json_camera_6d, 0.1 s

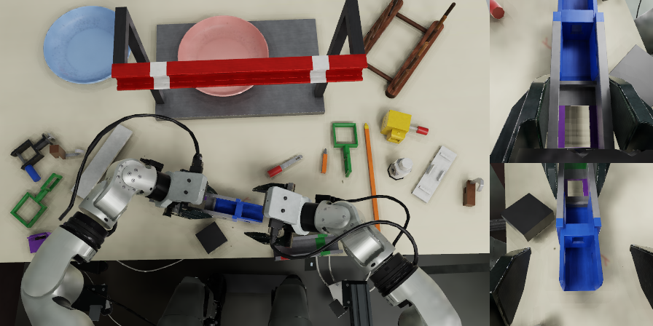R 17 89 776, -84 -2 54, 20 -94 28, 77. L -66 77 793, 75 34 57, -20 94 -29, 38. Camera 830, 0 -28 -96
{"right": {"position": [0.017, 0.089, 0.776], "rotation": [-0.502, -0.346, -0.792, 0.200, -0.938, 0.283], "gripper": 0.077}, "left": {"position": [-0.066, 0.077, 0.793], "rotation": [0.629, -0.103, -0.771, -0.201, 0.936, -0.289], "gripper": 0.038}}

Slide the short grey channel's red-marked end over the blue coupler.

{"right": {"position": [0.036, 0.089, 0.756], "rotation": [-0.556, -0.329, -0.763, 0.183, -0.944, 0.274], "gripper": 0.078}, "left": {"position": [-0.066, 0.077, 0.793], "rotation": [0.628, -0.103, -0.771, -0.201, 0.936, -0.289], "gripper": 0.000}}
